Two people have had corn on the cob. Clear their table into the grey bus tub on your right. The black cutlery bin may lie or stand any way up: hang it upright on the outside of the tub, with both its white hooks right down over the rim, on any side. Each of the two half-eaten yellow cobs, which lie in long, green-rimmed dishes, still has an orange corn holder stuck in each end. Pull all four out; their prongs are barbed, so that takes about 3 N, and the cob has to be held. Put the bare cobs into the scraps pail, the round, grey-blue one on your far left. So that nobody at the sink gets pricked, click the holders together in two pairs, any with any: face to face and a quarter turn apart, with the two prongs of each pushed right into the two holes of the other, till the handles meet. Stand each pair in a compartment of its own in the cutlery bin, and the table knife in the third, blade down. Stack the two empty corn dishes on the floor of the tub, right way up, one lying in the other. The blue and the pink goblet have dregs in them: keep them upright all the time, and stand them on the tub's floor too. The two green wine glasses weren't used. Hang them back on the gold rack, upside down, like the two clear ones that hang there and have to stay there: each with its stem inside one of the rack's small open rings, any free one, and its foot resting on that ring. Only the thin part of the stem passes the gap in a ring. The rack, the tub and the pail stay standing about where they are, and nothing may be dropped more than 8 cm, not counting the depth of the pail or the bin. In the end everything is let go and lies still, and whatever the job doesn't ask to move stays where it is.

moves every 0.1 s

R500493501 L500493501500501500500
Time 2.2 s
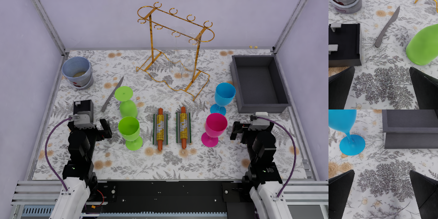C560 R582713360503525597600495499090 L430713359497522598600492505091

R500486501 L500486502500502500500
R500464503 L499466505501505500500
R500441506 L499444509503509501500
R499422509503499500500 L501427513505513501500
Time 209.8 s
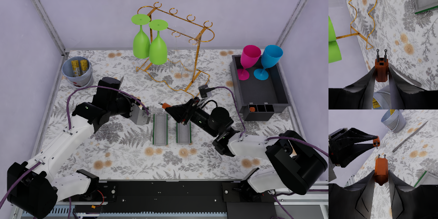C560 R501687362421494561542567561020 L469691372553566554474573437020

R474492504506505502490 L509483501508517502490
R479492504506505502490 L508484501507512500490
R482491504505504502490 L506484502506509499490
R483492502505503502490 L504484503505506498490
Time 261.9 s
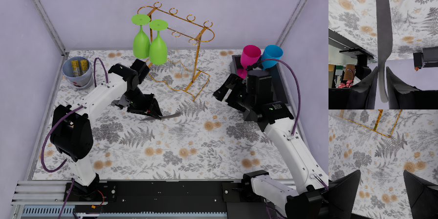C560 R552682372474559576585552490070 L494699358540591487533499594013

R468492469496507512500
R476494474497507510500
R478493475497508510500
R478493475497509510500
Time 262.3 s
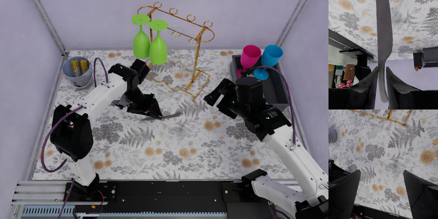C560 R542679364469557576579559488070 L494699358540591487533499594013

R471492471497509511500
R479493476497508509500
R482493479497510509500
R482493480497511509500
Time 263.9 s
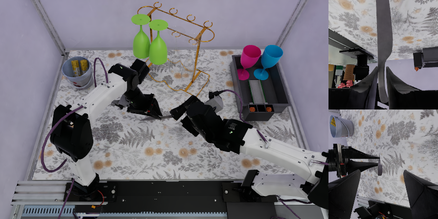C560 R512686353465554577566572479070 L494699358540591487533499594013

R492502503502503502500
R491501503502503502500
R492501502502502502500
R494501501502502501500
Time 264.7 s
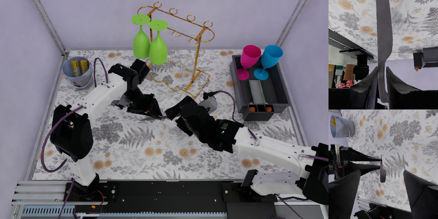C560 R508689355465553577565573479070 L494699358540591487533499594013

R500498499
R500498498
R501498498
R501498499
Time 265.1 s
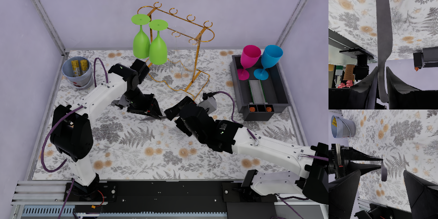C560 R507689354465552578565574480070 L494699358540591487533499594013

R502499500
R502499500
hold
hold
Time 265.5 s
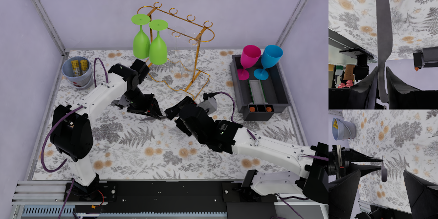C560 R508688355466552579564574479070 L494699358540591487533499594013

hold
hold
R501500499500500500460
R501500499500500500460
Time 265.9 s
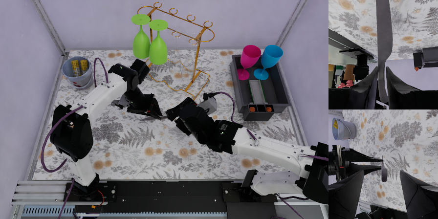C560 R508688355466552579564574479045 L494699358540591487533499594013

R501500499500500500460
R501500499500500500468
R501500500500500500473
R500500500500500500489
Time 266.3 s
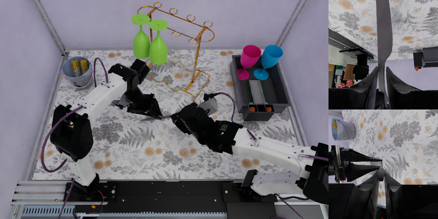C560 R508689354467552579564574478006 L494699358540591487533499594013

R499499500500499500494
R499499500500499500494
R499499500500499500494
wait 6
L500500501500500500524
L500500501500500500524
L500500501500500500521
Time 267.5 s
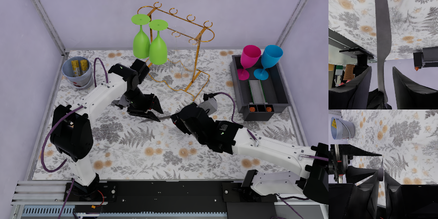C560 R508689354466552578565573479006 L494699358540591487533499594035

R499498500 L500500501
R499498501
R499498501
R499498501
R499498501
R499498501
R500498501 L498495501
R499498501 L496491502
R499498501 L491479503
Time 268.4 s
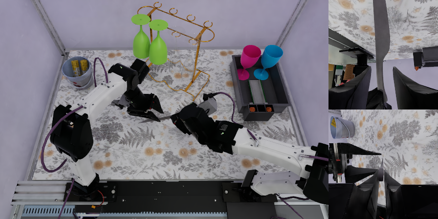C560 R508689354466552578565573479006 L494698358540591487533499594035

R499498501 L487469504
R505493502500500499494 L485470503
R511489504500499498494 L485477500
R522480506499498495494 L489490495496501501500
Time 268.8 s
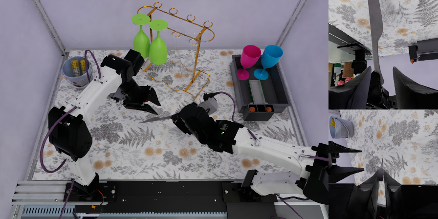C560 R509689354466554578565573478006 L491690361542590490532495595035

R532472508499497492494 L493497494496502501500
R537468508500495490494 L496500495496502501500
R539471505499493488494 L497500497497501501500
R539479503497492485494 L498500499
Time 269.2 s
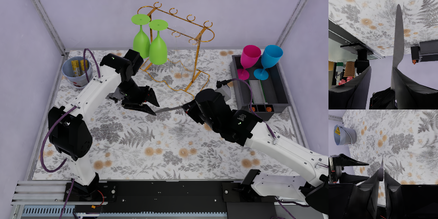C560 R520677359469554578568570478006 L490689359541591488533498594035

R540483502496491484494 L498499499
R529490499496491486494 L498499500
R530490498496491486494
R532489498496490486494
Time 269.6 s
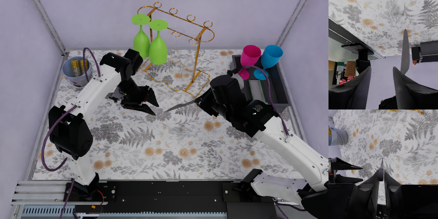C560 R530672362472559576576562479006 L490689359540591487533499594035

R538483502497490486494
R530486502498492488494
R528490500497490488494
R529493500495489486494
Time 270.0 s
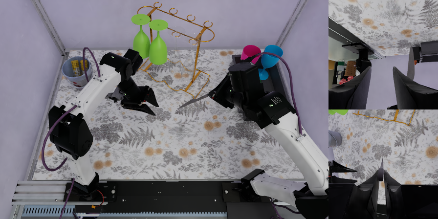C560 R540665364475561575581555482006 L490689359540591486533499594035

R537492504494490485494
R530494504495491487494
R528496501495489488494
R529497500494488487494
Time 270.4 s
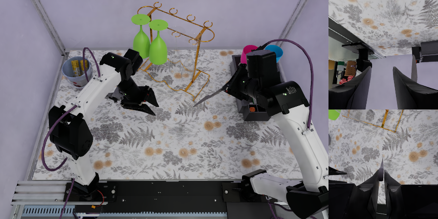C560 R552661367480566573587546483006 L490689359540591486533499594035

R537494504495489486494
R530495504496491488494
R528498503496489488494
R530499502495488488494
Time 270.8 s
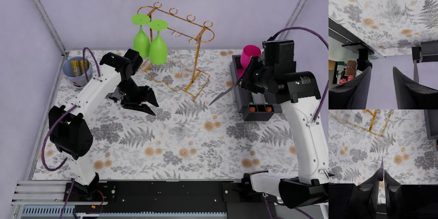C560 R563658370484569571592536486006 L490689359540591486533499594035

R537497505494488487494
R531498505496490489494
R529500504495489489494
R530502503495488489494
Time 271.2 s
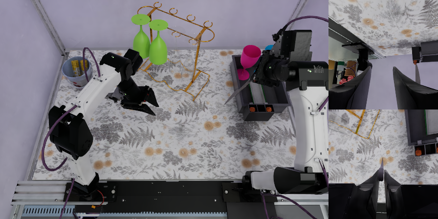C560 R574655373489572569596526489006 L490689359540591486533499594035

R538500506495489488494
R531502505496490489494
R529505505495489489494
R529506504495488489494
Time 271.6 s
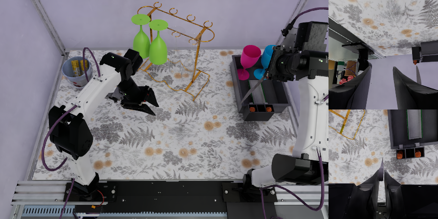C560 R585655376494574566599515492006 L490689359540591486533499594035

R534504506496490489494
R532505506496491490494
R524508505496491492494
R517510503497491494494
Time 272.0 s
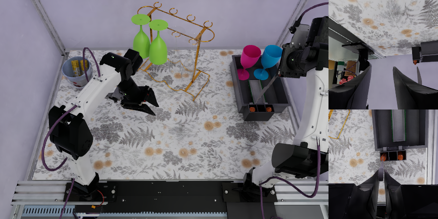C560 R596655378499576565600505496006 L490689359540591486533499594035

R514511503498492495494
R512511503498493496494
R510512504498494497494
R509512505498494497494
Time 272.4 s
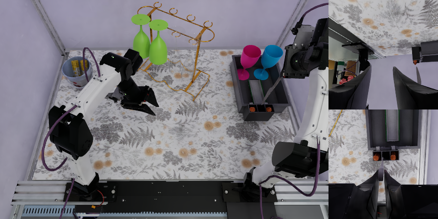C560 R600656378500577564600500499006 L490689359540591486533499594035

R507512506499495498494
R505514506499495499494
R504516506499496500494
R503515505500496500494
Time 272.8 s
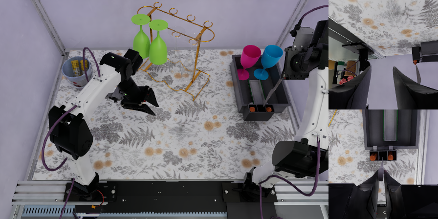C560 R601659379501578563600499500006 L490689359540591486533499594035

R502510504501497500494
R501505504502497500494
R500500502503497499494
R499499502503497499494
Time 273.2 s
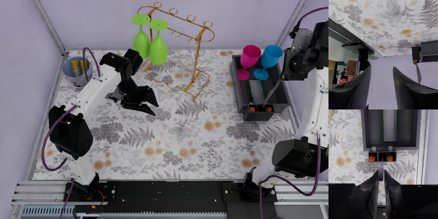C560 R602661380501578563600499500006 L490689359540591486533499594035

R499500500502497500494
R499499500501497500494
R499499499501497500494
hold
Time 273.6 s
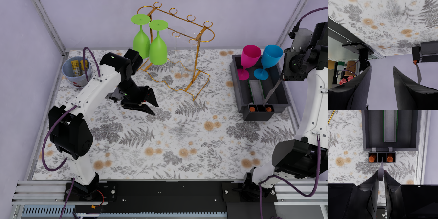C560 R602661380500577563600499502006 L490689359540591486533499594035

hold
hold
hold
hold
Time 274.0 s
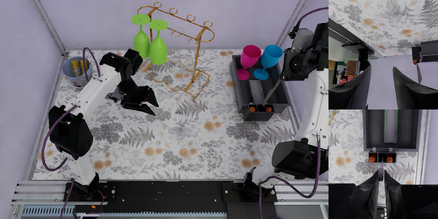C560 R601661380499577564600499503006 L490689359540591486533499594035

hold
R500503500
R500505500
R500509500
R500511500
R500512500
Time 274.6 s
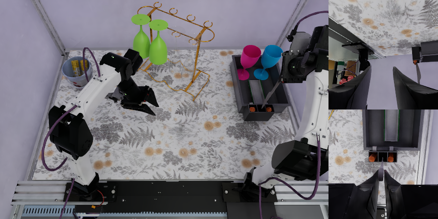C560 R601665379498578562600499503006 L490689359540591486533499594035

R500513500
R501513501501500499494
R501513502
R502513503
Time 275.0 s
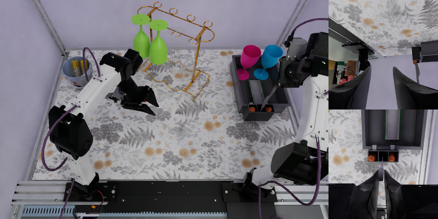C560 R601670378498578562600500504006 L490689359540591486533499594035

R502514502501500499494
R501514502
R501513502501500499494
R501512502
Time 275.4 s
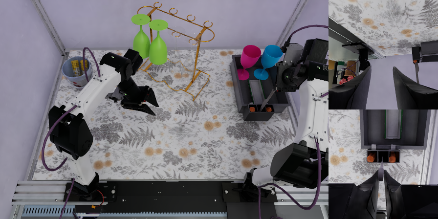C560 R601675378498579561600500504006 L490689359540591486533499594035

R501511502
R501509502
R501507502501500499494
R501506502
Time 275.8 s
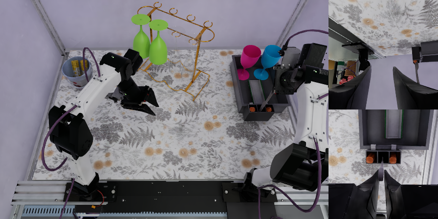C560 R601679378498579561600500504006 L490689359540591486533499594035

R501506502
R501505501
R501504501
R501503501
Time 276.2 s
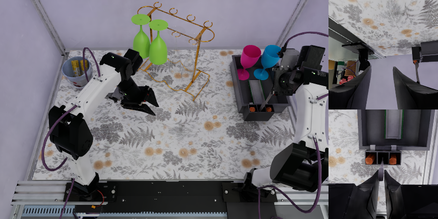C560 R601681378498579562600499504006 L490689359540591486533499594035

R501502500
hold
hold
hold
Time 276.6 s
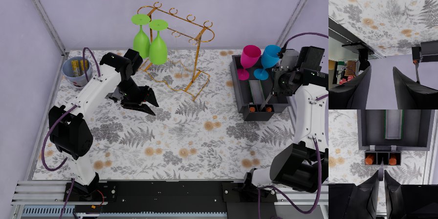C560 R601681378498578562600499504006 L490689359540591486533499594035

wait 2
R500500500499501500524
R500500500499501500524
R501500500499501500521
hold
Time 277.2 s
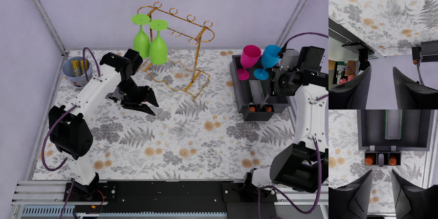C560 R601681378498578562600499504029 L490689359540591486533499594035

hold
hold
hold
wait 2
R500496500
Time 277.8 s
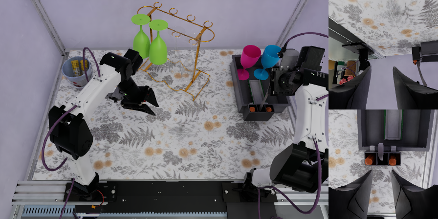C560 R601681378498578562600499504029 L490689359540591486533499594035

R499493500
R499483499
R499478499
R499474498497500501500
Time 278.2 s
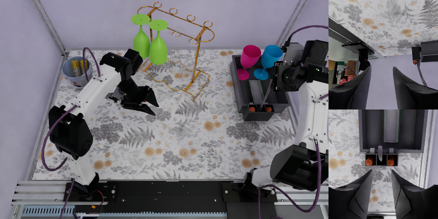C560 R602673380499576565600498504029 L490689359540591486533499594035

R498474496496500502500
R497484494495500502500
R497492493494500502500
R497503493493500502500
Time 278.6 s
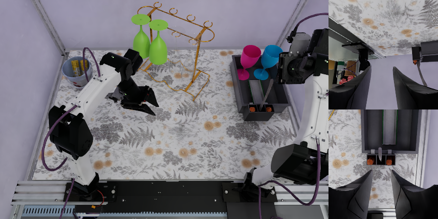C560 R602664380500576566600497504029 L490689359540591486533499594035

R497507494494500502500
R498508496495500502500
R498507497496500502500
R498507499497500502500
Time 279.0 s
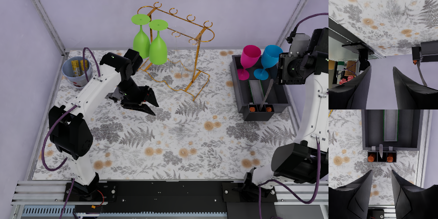C560 R601665379499577563600498504029 L490689359540591486533499594035

R499506499
R499505500
R499504500
R500503500
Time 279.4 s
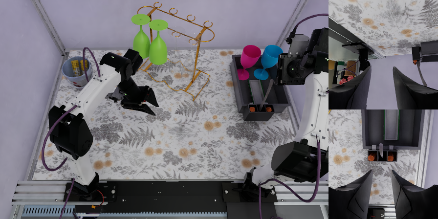C560 R601666378499578562600499504029 L490689359540591486533499594035

hold
hold
hold
hold
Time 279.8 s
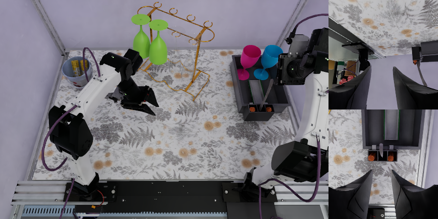C560 R601666379498579562600499504029 L490689359540591486533499594035

hold
hold
hold
hold
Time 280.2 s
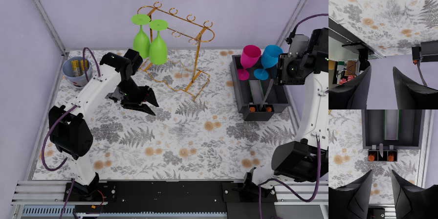C560 R601666379498579562600499504029 L490689359540591486533499594035

hold
hold
hold
hold
